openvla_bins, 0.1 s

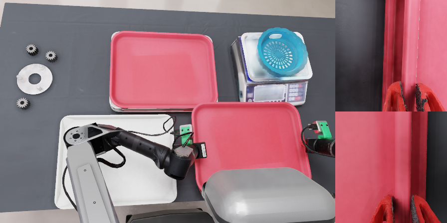R 531 127 942, -14 0 99, 99 0 14, 11. L 97 129 888, 31 -8 95, 94 -14 -31, 9. Camera 1010, 13 -27 -95

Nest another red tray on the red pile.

131 131 130 128 128 128 0 130 131 130 128 128 128 0
